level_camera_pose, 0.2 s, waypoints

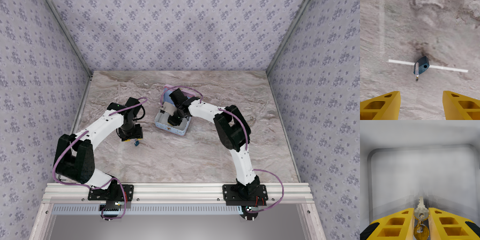R -45 916 534, -43 89 17, 40 2 91, 13. L -223 862 401, 1 100 2, 99 -1 15, 41. Camera 945, 0 86 50, 100 0 0
R489729383457589517540502591013 L444715350501600502599499515041

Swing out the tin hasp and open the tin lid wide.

R488728384456588517540502592000 L444715350501600502599499515042
